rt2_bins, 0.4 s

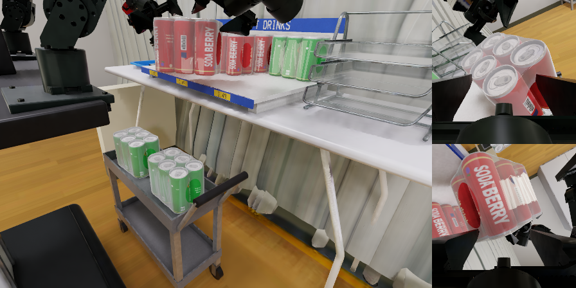R 351 -171 218, 2 93 -37, -89 19 42, 86. L 331 -15 221, 6 -96 -28, -91 6 -40, 86. Camera -86 -667 205, 61 65 -45, 73 -68 2

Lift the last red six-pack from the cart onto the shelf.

0 146 131 126 129 127 131 0 144 128 126 128 128 131 0
